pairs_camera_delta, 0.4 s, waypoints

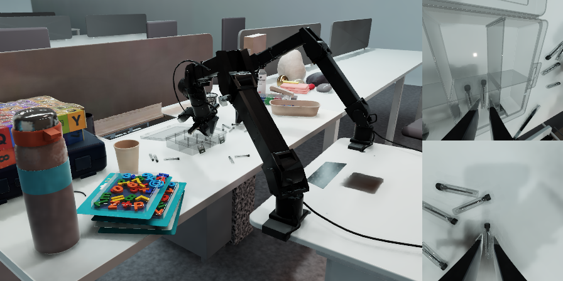R 109 -75 1468, -26 92 29, -18 -35 92, 15. L -5 -18 1268, 22 76 61, 58 -61 54, 12. Camera 465, 0 -93 -36

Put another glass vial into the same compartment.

R: position x=+1 y=+1 z=+0 rotation rx=-0.1 ry=+0.0 rz=-0.1 grip=-12 | L: position x=+0 y=+1 z=+1 rotation rx=+0.2 ry=+0.3 rz=+0.4 grip=+1
